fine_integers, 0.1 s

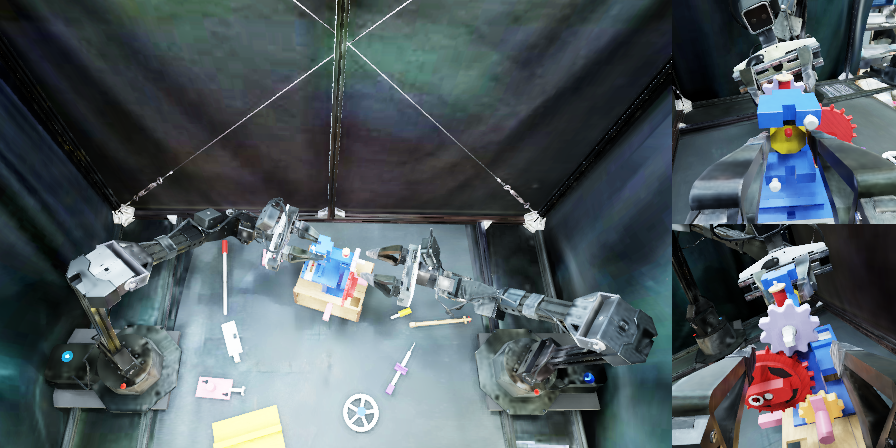R 189 -81 247, 27 96 1, 92 -25 -31, 58. L 219 22 252, -30 -95 0, -95 30 0, 27. Camera -214 21 1231, 45 -3 -89, 0 -100 3
18897,-8145,24675,-14875,-7939,-11819,5793,21917,2176,25150,9858,-13357,9784,2730

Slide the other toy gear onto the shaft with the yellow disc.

18513,-9259,24877,-14896,-7921,-11825,5940,21923,2166,25155,9874,-13351,9788,1612
